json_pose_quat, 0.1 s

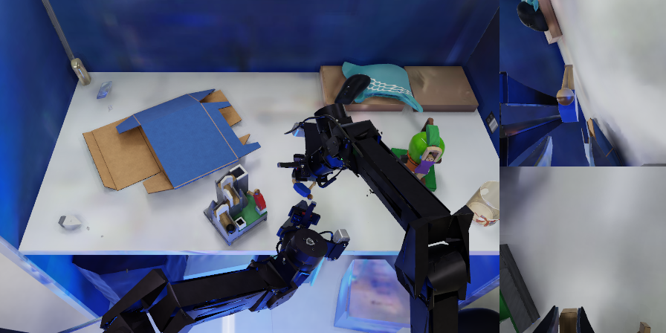R 494 -136 85, 28 37 -88, 15 -93 -35, 11. L 404 -134 92, 91 -27 -33, -24 30 -92, 24. Camera -6 3 854, 57 -3 -82, -6 -100 0
{"right": {"position": [0.494, -0.136, 0.085], "rotation": [0.185, -0.969, -0.045, -0.154], "gripper": 0.011}, "left": {"position": [0.404, -0.134, 0.092], "rotation": [0.396, -0.413, 0.702, -0.424], "gripper": 0.024}}

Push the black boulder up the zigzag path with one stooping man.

{"right": {"position": [0.492, -0.135, 0.083], "rotation": [0.188, -0.970, -0.044, -0.150], "gripper": 0.000}, "left": {"position": [0.410, -0.140, 0.092], "rotation": [0.396, -0.423, 0.694, -0.426]}}
